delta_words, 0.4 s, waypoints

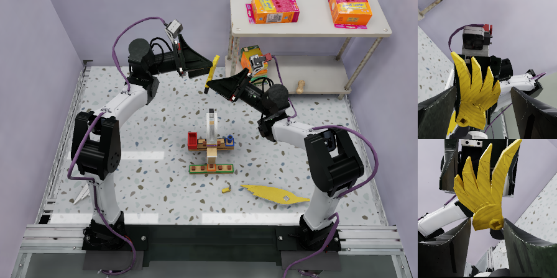R 13 661 564, -84 -28 46, 4 82 57, 41. L 2 621 596, 98 -13 15, -4 -87 -50, 72. Camera 961, 0 87 49, 100 -1 0

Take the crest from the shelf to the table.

R down 2 away 1 tipaway 0 close 41 L right 2 down 4 away 1 tipaway 0 open 1
